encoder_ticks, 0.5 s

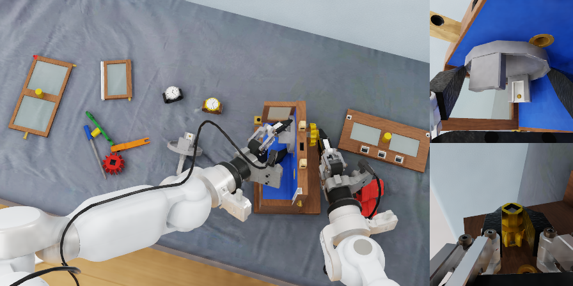R joints -53 69 -11 73 118 7 -8, 578 -35 136, 87 41 -27, -26 -8 -96, 20. L joints 31 -56 47 -74 16 4 -18, 559 31 137, 78 -53 -34, -48 -14 -87, 78. Camera 85 59 1417, 31 9 -95, 27 -96 0
1446,2836,1922,2879,3387,2129,1959,20,2396,1406,2588,1204,2227,2096,1845,78

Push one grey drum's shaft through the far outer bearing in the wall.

1444,2847,1916,2881,3381,2141,1962,16,2396,1406,2588,1204,2227,2096,1845,37
